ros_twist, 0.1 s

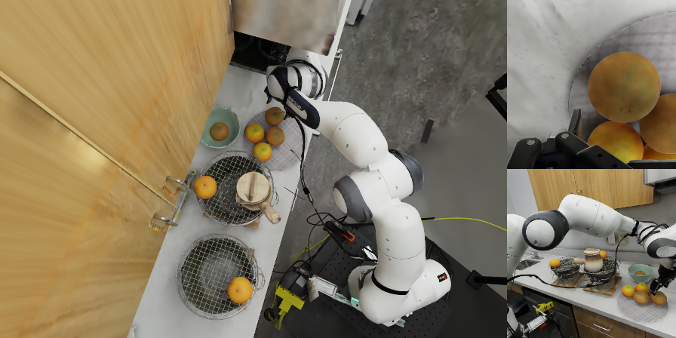R 660 -275 275, 4 28 -96, -99 11 -1, 88. Camera 353 220 1510, 18 -20 -96, -76 -65 0

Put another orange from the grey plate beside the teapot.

twist: {linear: {x: 0.000, y: 0.000, z: 0.000}, angular: {x: 0.00, y: 0.00, z: 0.00}}
gripper: {position: 0.088}
